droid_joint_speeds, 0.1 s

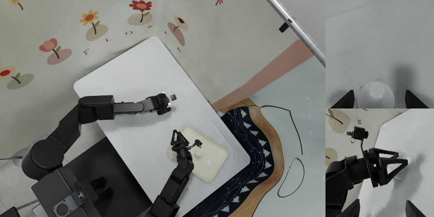R joints -27 15 28 -83 -88 -4 50, 504 -10 133, 36 90 -26, 28 -37 -89, 49. L joints 38 -23 -46 76 40 18 -59, 568 152 37, 52 -15 -84, -28 -96 0, 54. Camera 389 -47 1421, 10 14 -99, 81 -59 0

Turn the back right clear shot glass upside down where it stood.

[0.00, 0.00, 0.00, 0.00, 0.00, 0.00, 0.00, 0.50, 0.00, 0.00, -0.01, 0.02, -0.01, 0.01, -0.01, 0.56]
